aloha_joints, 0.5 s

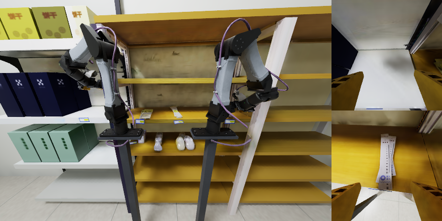R joints -76 90 42 -35 -49 -80, 182 -444 55, 75 11 -65, 13 -99 -1, 93. L joints 64 90 73 -40 48 48, 272 510 209, 83 0 -56, 1 -100 1, 93. Camera -445 -4 264, 95 2 -31, 1 -100 -2
[1.121, 1.564, 1.269, -0.698, 0.844, 0.839, 1.00, -1.320, 1.571, 0.739, -0.618, -0.851, -1.394, 1.00]

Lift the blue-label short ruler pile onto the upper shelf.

[1.121, 1.564, 1.269, -0.698, 0.844, 0.839, 1.00, -1.315, 1.576, 0.758, -0.616, -0.894, -1.382, 1.00]
